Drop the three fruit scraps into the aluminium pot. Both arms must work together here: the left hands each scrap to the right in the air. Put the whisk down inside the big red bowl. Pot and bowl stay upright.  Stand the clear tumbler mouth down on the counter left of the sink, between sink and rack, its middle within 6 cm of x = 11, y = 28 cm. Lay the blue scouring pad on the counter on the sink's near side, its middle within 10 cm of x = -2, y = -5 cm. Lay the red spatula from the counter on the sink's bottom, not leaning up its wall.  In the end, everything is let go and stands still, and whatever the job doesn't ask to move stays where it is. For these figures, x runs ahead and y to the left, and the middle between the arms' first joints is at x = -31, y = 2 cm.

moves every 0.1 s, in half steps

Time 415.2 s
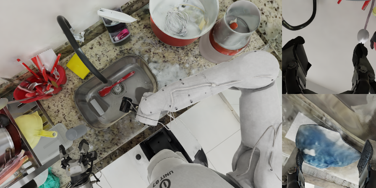C587 R508689246499600499527501596096e579604274 L430645215478500597403500478074e491653089

R503510499498500499521
R504506497498500499514
R504506497
R504506497
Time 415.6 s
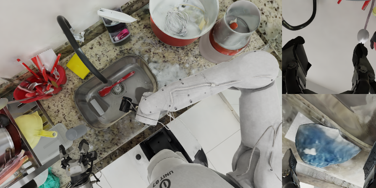C587 R508689246499600499527501596113e579604274 L430645215478500597403500478074e491653089

R504506497
R504506497
R504486497
R503464499
R506434514501496507500
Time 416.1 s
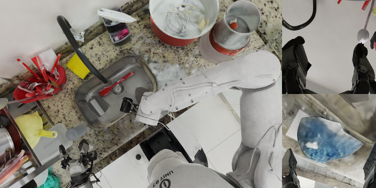C587 R510686245499600497527503596113e582603274 L430645215478500597403500478074e491653089

R510416530503492515500e559442499
R525420549505490525500e598448492
R535430563509488531500
R545436566508488533500
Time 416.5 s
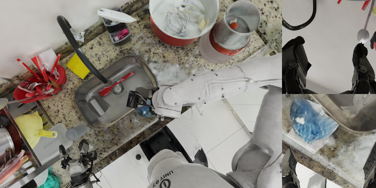C587 R514673253485599498519504598113e598596273 L430645215478500597403500478074e491653089

R543434560508486533500
R543430560508488533500
R541430559510490534500
R541434557509490531500
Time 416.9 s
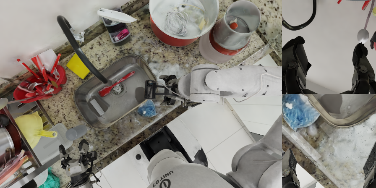C587 R524660265461592499506503600113e626599261 L430645215478500597403500478074e491653089

R539438551510490530500
R528450541508494524500
R522460532506496519500
R511476519504498509500
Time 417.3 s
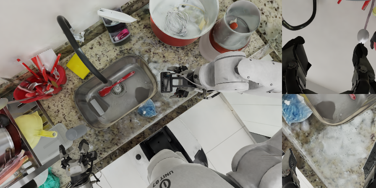C587 R530653271448586499500501600113e637603252 L430645215478500597403500478074e491653089

R503486513
R498490504
R498490504
R496492503
R496492503
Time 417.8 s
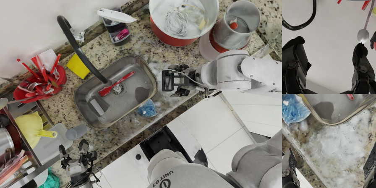C587 R530652273447585500500500600113e638603251 L430645215478500597403500478074e491653089

R497494501
R499496502
hold
hold
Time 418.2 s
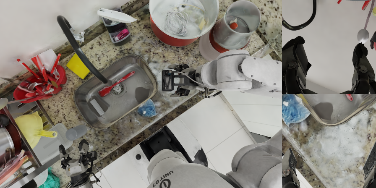C587 R530651273447585501500499600113e638603251 L430645215478500597403500478074e491653089

hold
hold
hold
hold
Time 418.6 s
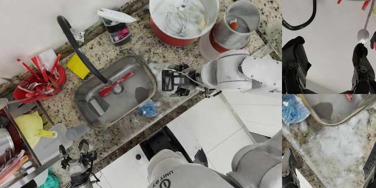C587 R530651273447585501500499600113e638603251 L430645215478500597403500478074e491653089

hold
hold
hold
hold
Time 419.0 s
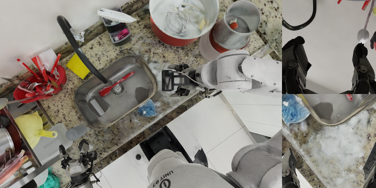C587 R530651273447585501500499600113e638603251 L430645215478500597403500478074e491653089

hold
hold
hold
hold
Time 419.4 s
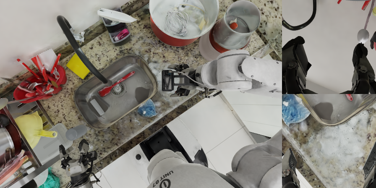C587 R530651273447585501500499600113e638603251 L430645215478500597403500478074e491653089

done
